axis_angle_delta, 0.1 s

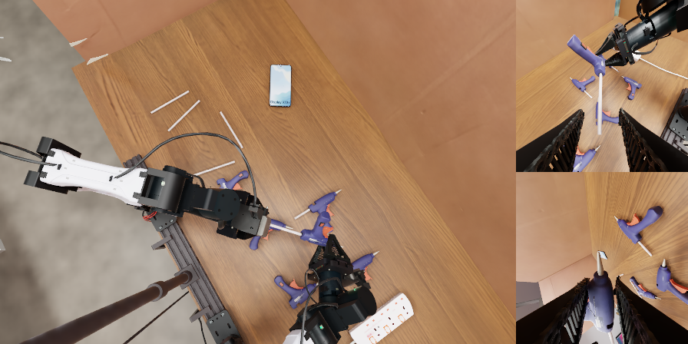R 370 -126 188, 53 71 -47, -58 -11 -81, 31. L 245 4 271, 51 -57 -65, -74 -67 0, 45. Camera 218 -18 999, 11 17 -98, 85 -52 1

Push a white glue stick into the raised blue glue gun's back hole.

right position: 0.1 -0.1 0.3; rotation: 0.01 -1.00 0.03 0.4; gripper: 0.0
left position: 0.0 0.0 -0.3; rotation: 0.45 0.75 -0.49 0.4; gripper: 4.4
